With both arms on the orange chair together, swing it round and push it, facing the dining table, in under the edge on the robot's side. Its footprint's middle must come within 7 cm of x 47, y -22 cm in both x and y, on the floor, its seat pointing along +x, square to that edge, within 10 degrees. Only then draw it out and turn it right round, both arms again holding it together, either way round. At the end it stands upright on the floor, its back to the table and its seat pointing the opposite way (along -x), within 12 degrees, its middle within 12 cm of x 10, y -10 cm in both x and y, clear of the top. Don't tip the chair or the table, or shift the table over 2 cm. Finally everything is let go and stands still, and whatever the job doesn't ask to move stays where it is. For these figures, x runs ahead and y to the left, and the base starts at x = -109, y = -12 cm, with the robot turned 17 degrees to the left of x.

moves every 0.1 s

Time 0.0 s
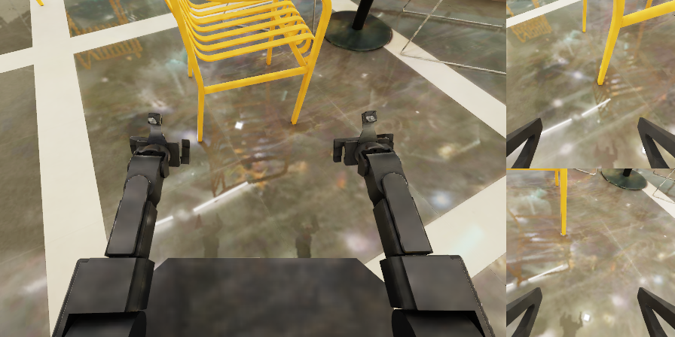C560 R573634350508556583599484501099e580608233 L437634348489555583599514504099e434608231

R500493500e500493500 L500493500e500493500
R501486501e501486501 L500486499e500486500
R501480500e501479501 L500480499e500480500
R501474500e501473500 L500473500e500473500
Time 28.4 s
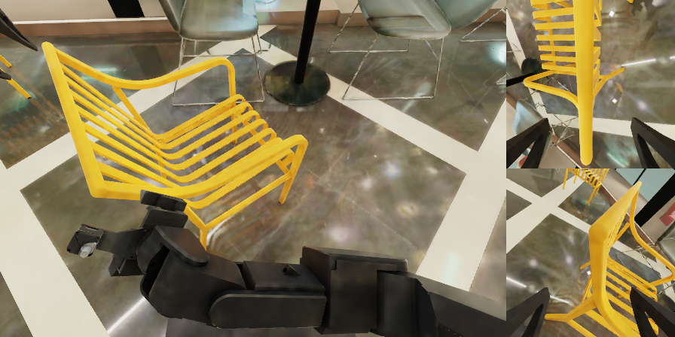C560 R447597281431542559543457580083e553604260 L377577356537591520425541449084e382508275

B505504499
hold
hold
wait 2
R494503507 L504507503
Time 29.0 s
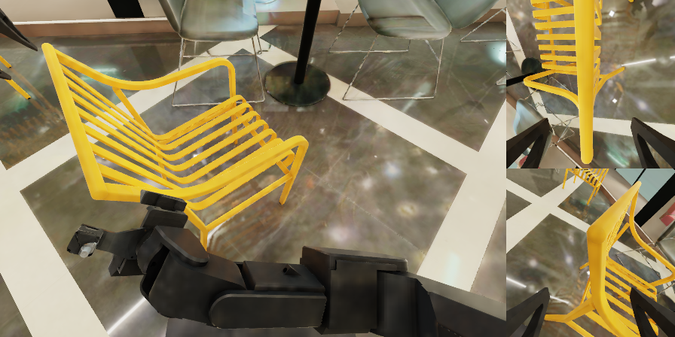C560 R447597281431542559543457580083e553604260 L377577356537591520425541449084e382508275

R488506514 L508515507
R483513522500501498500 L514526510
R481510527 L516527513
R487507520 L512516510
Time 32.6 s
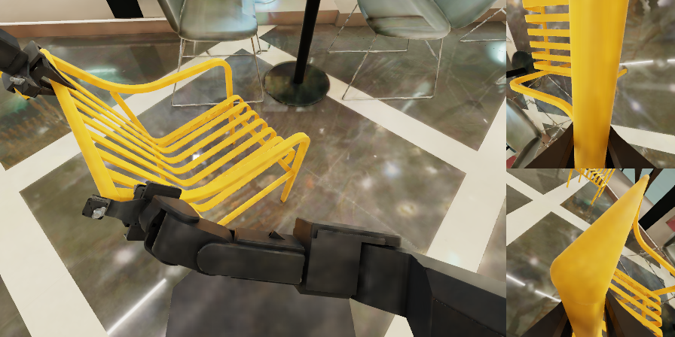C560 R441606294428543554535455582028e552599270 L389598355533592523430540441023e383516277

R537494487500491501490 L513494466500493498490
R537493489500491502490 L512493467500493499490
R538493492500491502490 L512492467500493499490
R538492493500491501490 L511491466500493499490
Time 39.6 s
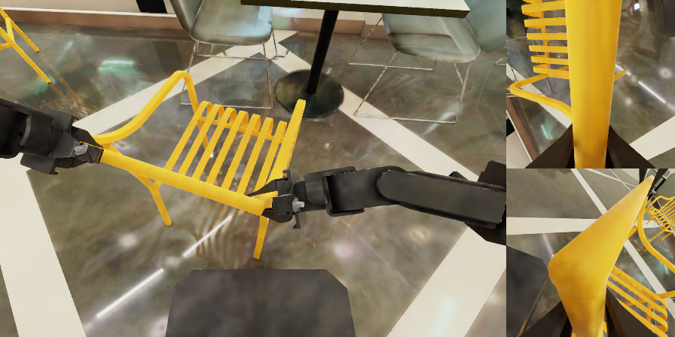C560 R497606289410543502482458589029e615567275 L420598313517592535471539413022e368515248

B510481509
B509481509
B509481510
B509481510
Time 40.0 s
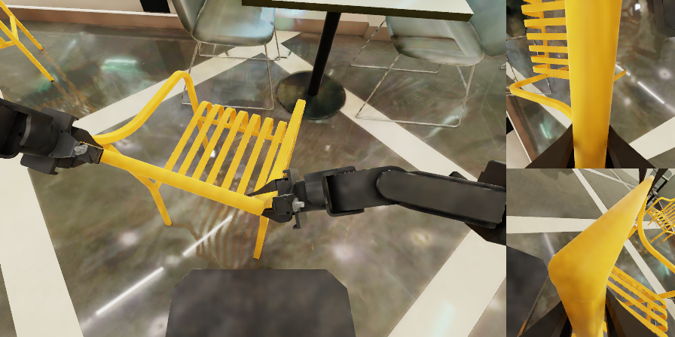C560 R497606289410543502482458589029e615567275 L420598313517592535471539413022e368515248

L500498501 B510481509
L501498501 B510481509
B510481509
B510482509
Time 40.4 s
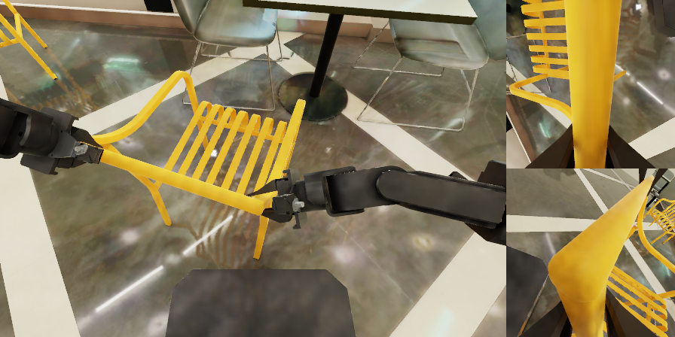C560 R497606289410543503482458589029e615567275 L420598313517592535471539413022e368515248

L500498501 B510482509
L500498501 B510482509
L501498501 B509481509
L501498501 B509481509
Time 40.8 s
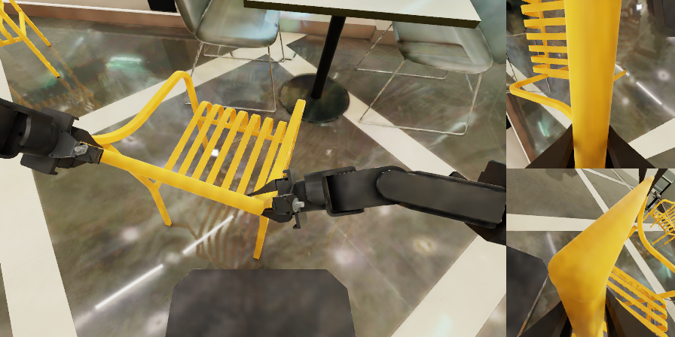C560 R497606289410543503482458589029e615567275 L420598313517592535471539413022e368515248

B509481510
B510481510
B510481509
B510481509
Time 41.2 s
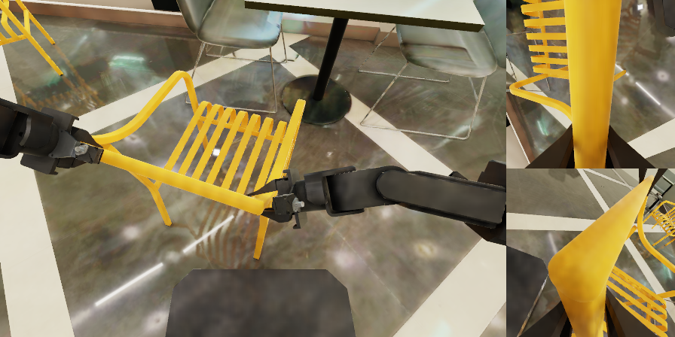C560 R497606289410543503482458589029e615567275 L420598313517592535471539413022e368515248

B510481509
B510481509
B509482509
B509482509
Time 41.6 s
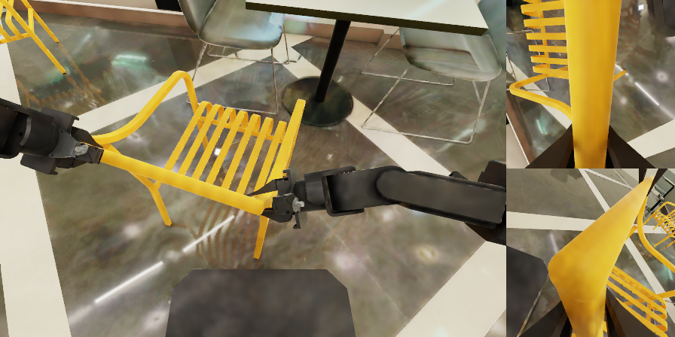C560 R497606289410543503482458589029e615567275 L420598313517592535471539413022e368515248

B509482509
B510481509
B510481509
B510481510
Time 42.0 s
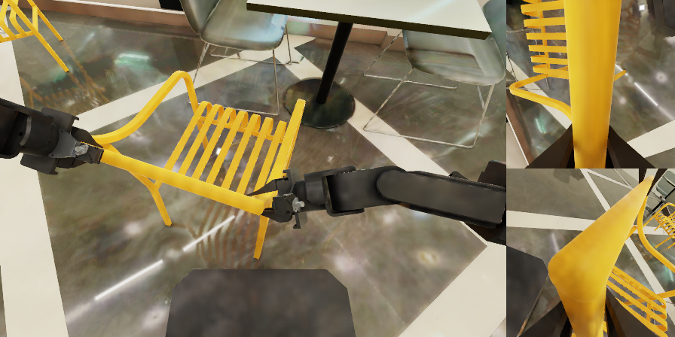C560 R497606289410543503482458589029e615567275 L420598313517592535471539413022e368515248

B510481510
B509481509
B509481509
B509481509
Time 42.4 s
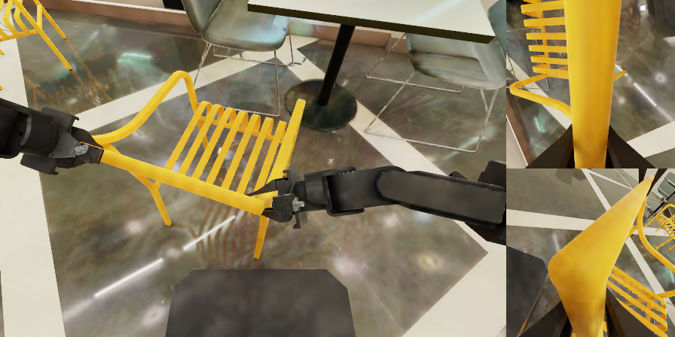C560 R497606289410543503482458589029e615567275 L420598313517592535471539413022e368515248

B510481509
B510481509
B510481510
B510481509
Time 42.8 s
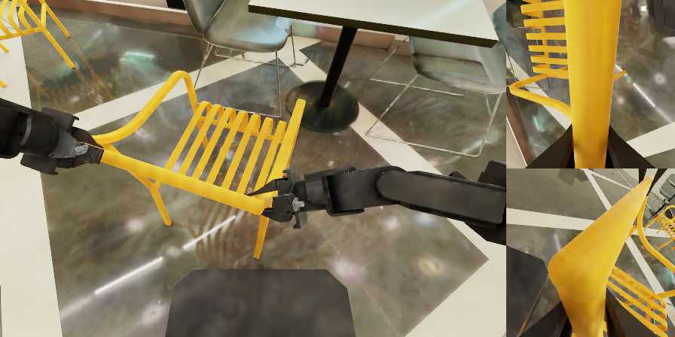C560 R497606289410543503482458589029e615567275 L420598313517592535471539413022e368515248

B509481509
B509481509
B509481510
B510481510
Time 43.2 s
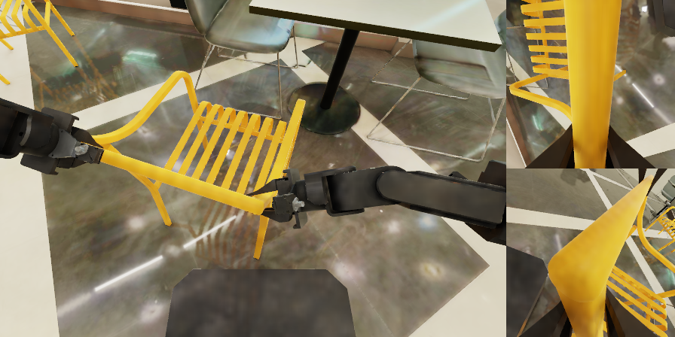C560 R497606289410543503482458589029e615567275 L420598313517592535471539412022e368515248

B510481510
B510482509
B510482509
B509482509
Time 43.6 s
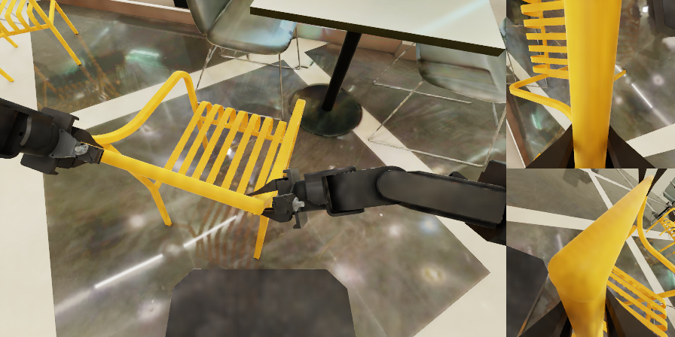C560 R497606289410543503482458589029e615567275 L420598313517592535471539412022e368515248

B509481509
B509481509
B509481509
B510481510
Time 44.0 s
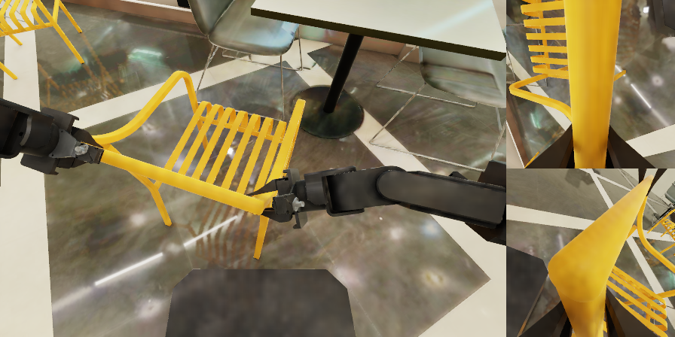C560 R497606289410543503482458589029e615567275 L420598313517592535471539412022e368515248

B510481509
B510481509
B510481510
B509481510
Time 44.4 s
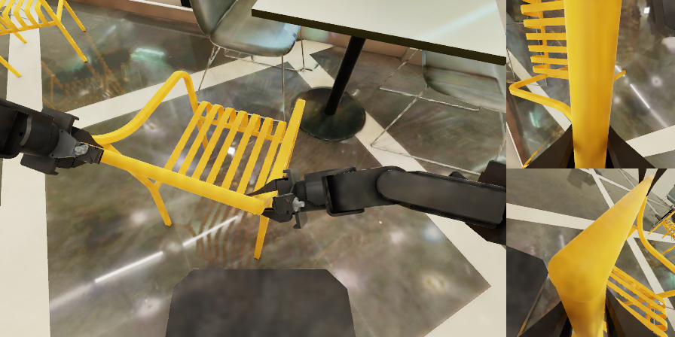C560 R497606289410543503482458589029e615567275 L420598313517592535471539412022e368515248

B509481509
B509481509
B509481509
B510481509
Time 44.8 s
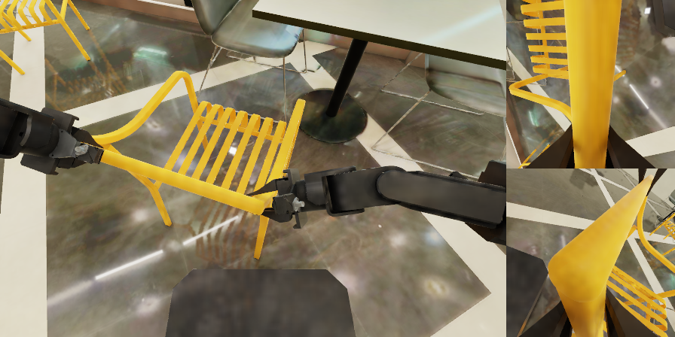C560 R497606289410543503482458589029e615567275 L420598313517592535471539412022e368515248

B510481509
B510481510
B509481510
B509481509
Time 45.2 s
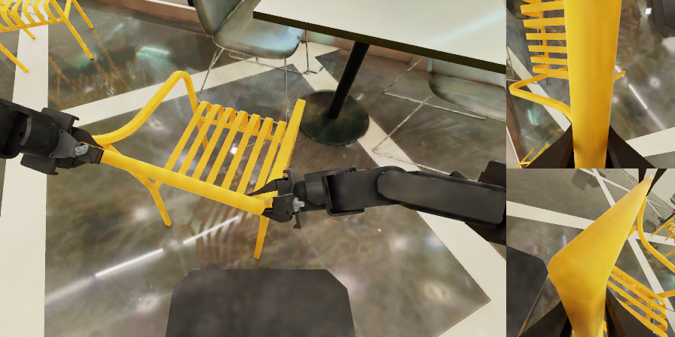C560 R497606289410543503482458589029e615567275 L420598313517592535471539412022e368515248

B509481509
B509481509
B510481510
B510481510
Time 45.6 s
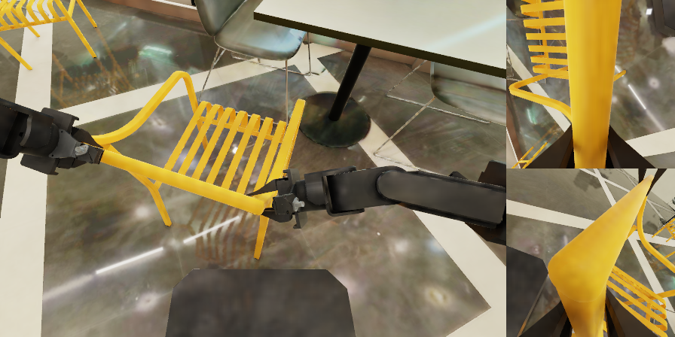C560 R497606289410543503482458589029e615567275 L420598313517592535471539412022e368515248

B510481510
B509481509
B509481509
B509481509
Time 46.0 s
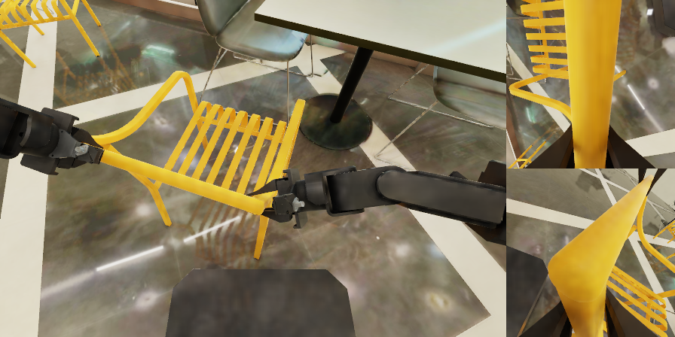C560 R497606289410543503482458589029e615567275 L420598313517592535471539412022e368515248

B509481509
B509481509
B509481509
B510481509
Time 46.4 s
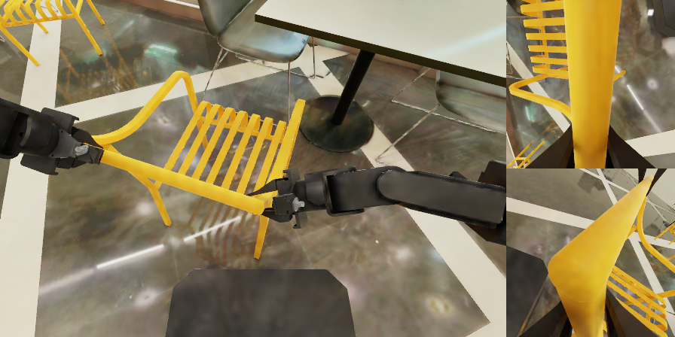C560 R497606289410543503482458589029e615567275 L420598313517592535471539412022e368515248

B510481510
B510481510
B509481509
B509481509
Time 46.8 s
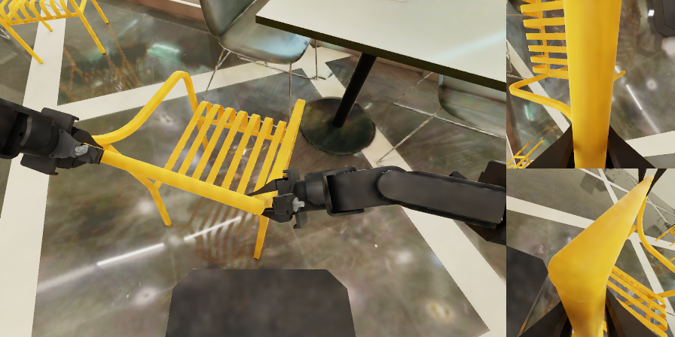C560 R497606289410543503482458589029e615567275 L420598313517592535471539412022e368515248

B509481509
B509481510
B509481509
B509481510
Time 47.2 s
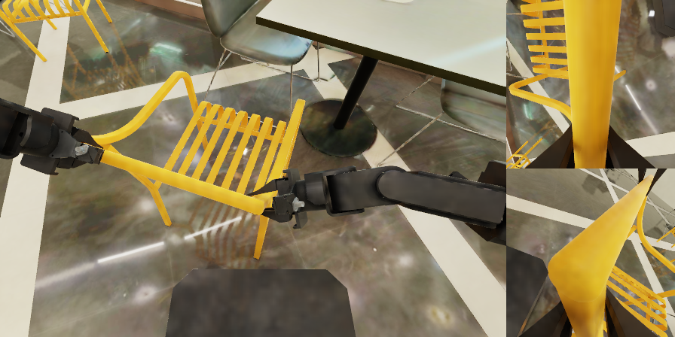C560 R497606289410543503482458589029e615567275 L420598313517592535471539412022e368515248

B509481510
B510481510
B508485507
B506490504
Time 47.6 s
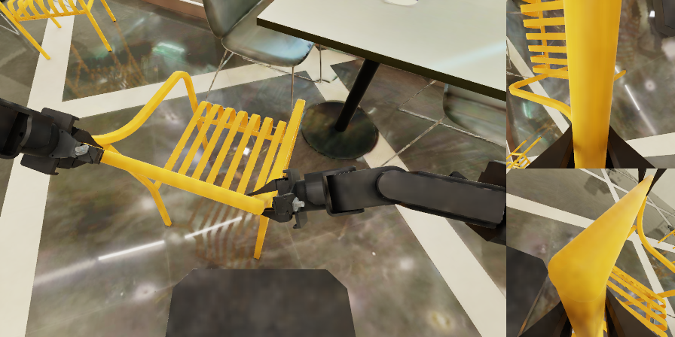C560 R497606289410543503482458589029e615567275 L420598313517592535471539412022e368515248

B504494502
hold
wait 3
R504499500 L503499501
R508498501 L508498501
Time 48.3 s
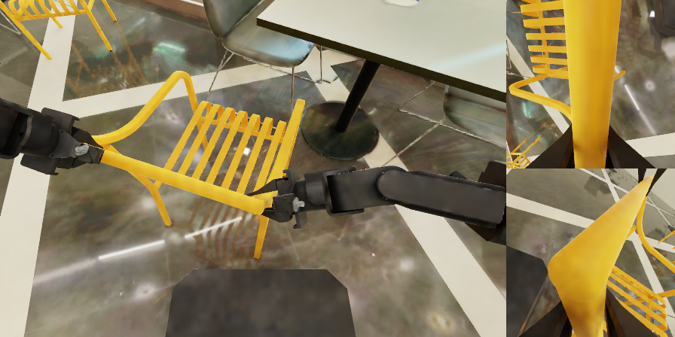C560 R498606289410543503482458589029e615566275 L420598313517592535471538412022e368515248

R517497502 L516497502
R523497503 L523495504
R530497503500502499490 L531494505501503499490
R533497503 L536493507501503499490
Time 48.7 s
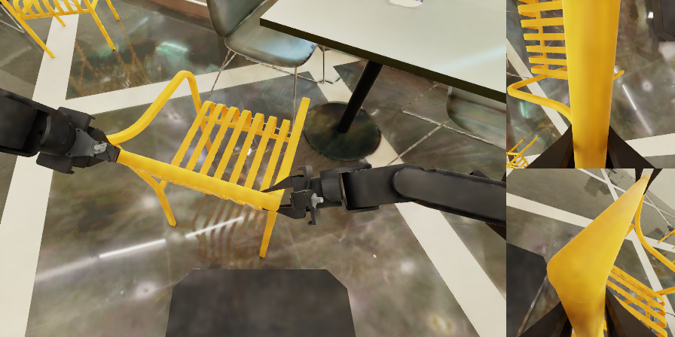C560 R504606291410543503483458589029e619563273 L426598313516593534472537412021e370516253

R536498503 L540492509501503499490
R536498501500501499490 L541491510502504499490
R534498499 L541489510503504500490
R534497499500501499490 L541488509503504499490
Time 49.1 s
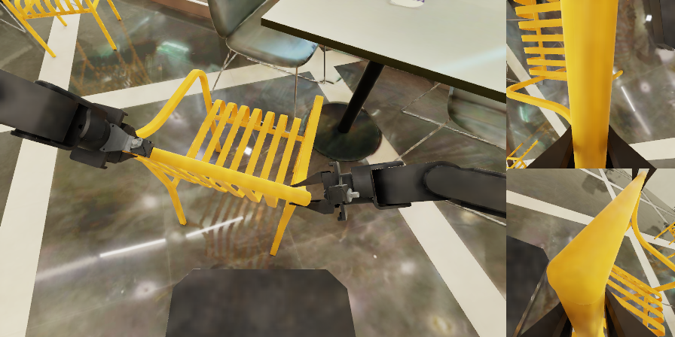C560 R518606293410543506486458589028e628555266 L441598315518593531471535411021e374518264

R534497498 L542487510504505499490
R536498500 L548486514505504502490e521510536
R539501502500502499490 L552485516505506500490e524511538
R536501502e515484478 L554482521507504504490e529512543
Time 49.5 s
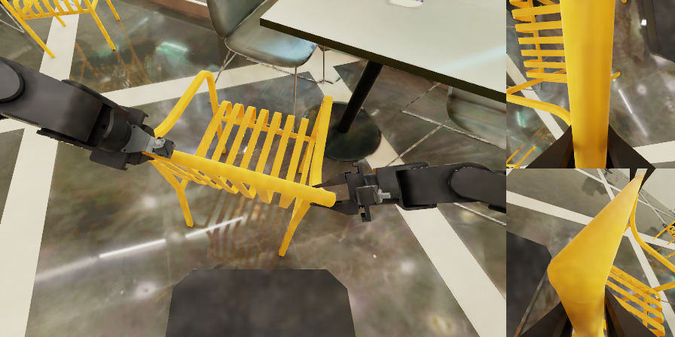C560 R530605294409542506487457589028e634549260 L451598315515594530470534411022e379521272

R541504504500503497490 L560484521507507499490
R535504497499502498490 L553484511504506496490
R531501493499501499490 L545486505503506497490
R532499494 L545487506503506497490
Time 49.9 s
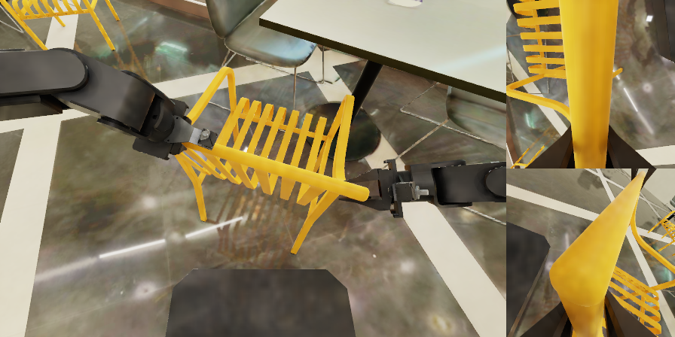C560 R542605296410543510489456589028e639543254 L464598319515594532469535412021e388525283

R535499493498501500490 L548487506503506497490
R535499492498501499490 L549485505503506498490
R534499491498501499490 L548485503503506498490
R533499490499501499490 L546484502504506497490e529506522
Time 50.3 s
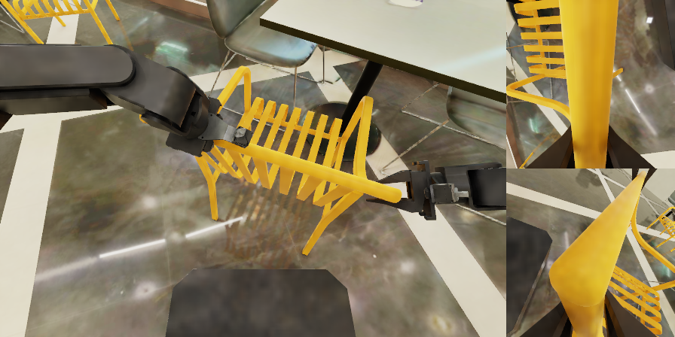C560 R557605295411543512491456590028e642535247 L480597321516593532466535413021e399528294

R533499490499501500490 L546485501503506497490e529507520
R533499489499501500490 L546485500503506497490
R533499489498502499490 L547485500503506497490
R533499487 L547485498503506497490
